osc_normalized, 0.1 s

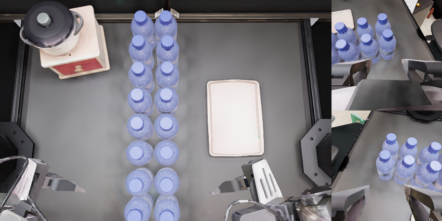R -93 -104 216, -18 68 -71, 97 25 0, 56. L -89 171 213, -20 -67 -71, -96 28 0, 55. Camera 6 -6 688, 18 1 -98, -1 -100 -1

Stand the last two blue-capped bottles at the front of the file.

[0.000, 0.000, 0.000, 0.000, 0.000, 0.000, -1.00, 0.000, 0.000, 0.000, 0.000, 0.000, 0.000, -0.98]
